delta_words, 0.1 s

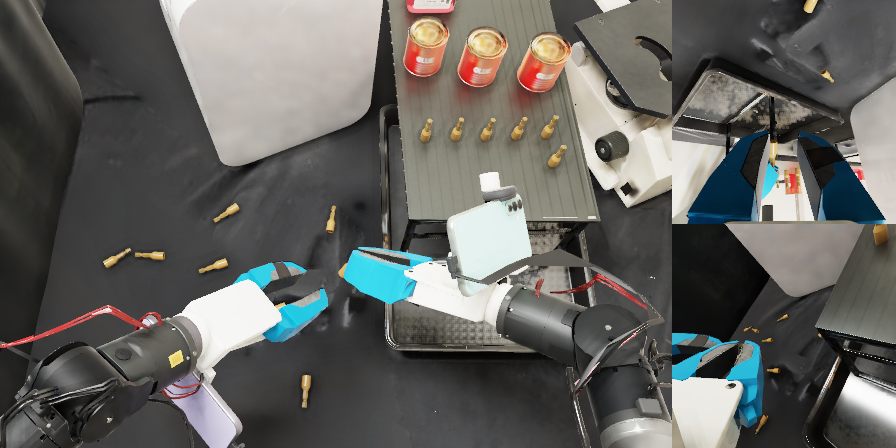R 39 693 252, -71 50 49, 69 60 40, 6. L -25 708 223, 52 68 51, -66 -6 75, 25. Camera 886, 1 92 40, 100 -2 0

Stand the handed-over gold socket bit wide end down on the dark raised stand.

R right 33 up 17 away 18 tipaway 3 cw 4 tipright 5 close 6 L left 26 down 13 near 4 tipnear 4 cw 2 tipleft 7 open 1
